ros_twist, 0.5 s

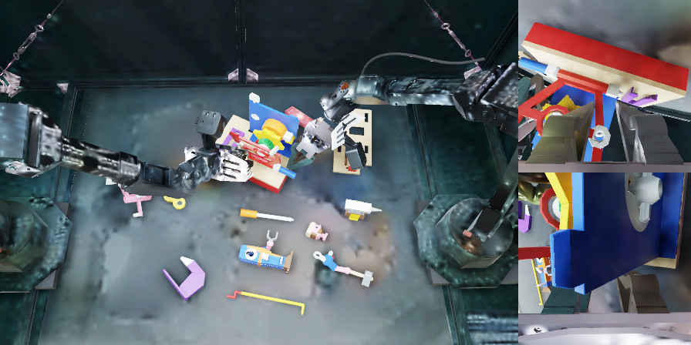R 164 -109 63, -36 50 -79, 73 -38 -57, 22. L 191 8 72, 67 -51 -54, 41 86 -30, 25. Camera -313 -21 961, 45 -1 -89, -1 -100 1

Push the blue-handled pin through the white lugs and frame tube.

right_twist: {linear: {x: -0.028, y: -0.003, z: 0.099}, angular: {x: 0.07, y: -0.17, z: 0.30}}
right_gripper: {position: 0.022}
left_twist: {linear: {x: -0.049, y: -0.039, z: 0.045}, angular: {x: -0.31, y: 0.39, z: -0.18}}
left_gripper: {position: 0.026}
